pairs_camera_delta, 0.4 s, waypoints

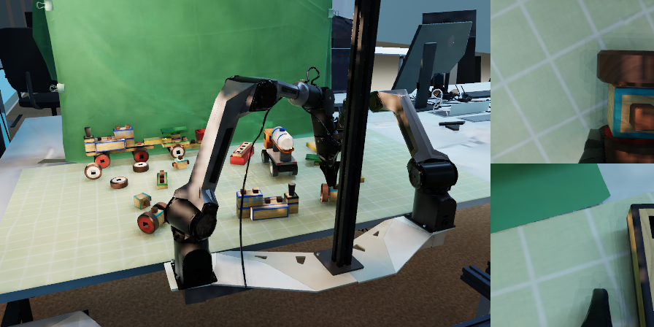R 373 -112 1604, -4 39 92, 100 -3 6, 59. L 238 37 1079, 24 92 32, -14 36 -92, 52. Camera 499, 0 -93 -36

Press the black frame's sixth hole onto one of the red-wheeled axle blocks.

R: position x=+4 y=+1 z=-1 rotation rx=-1.1 ry=+0.4 rz=+1.0 grip=-1 | L: position x=+0 y=+0 z=+1 rotation rx=+0.2 ry=-0.6 rz=-0.3 grip=+1
